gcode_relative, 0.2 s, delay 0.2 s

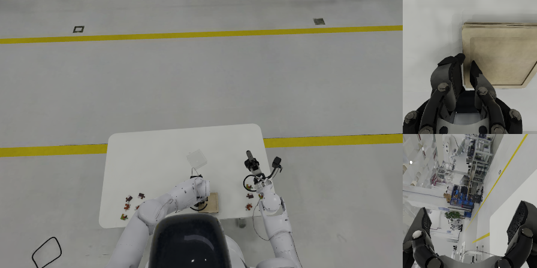R 529 -273 337, 96 26 5, 10 -21 -97, 113. L 400 -26 29, 0 2 -100, -4 -100 -2, 6. Camera 27 -28 1445, 50 -2 -87, -7 -100 -1

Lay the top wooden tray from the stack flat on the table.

T1 G91 G1 X-10.3 Y1.7 Z-10.2 A-4.0 B4.7 C-1.3 S58.9
T2 G91 G1 X-0.8 Y14.4 Z8.1 A0.0 B0.1 C0.0 S0.0
